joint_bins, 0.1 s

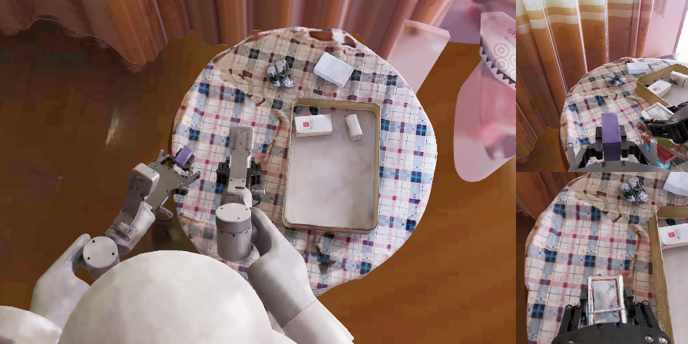R joints 8 1 -50 -83 39 31 -47, 432 58 118, 69 12 -71, 18 -98 0, 44. L joints 23 23 16 -93 -14 -11 -4, 407 165 159, 91 -33 -25, -34 -94 0, 18. Camera 73 -50 1295, 28 6 -96, 20 -98 0

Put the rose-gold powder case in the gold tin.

128 128 128 128 128 128 128 132 128 128 128 128 128 128 128 41
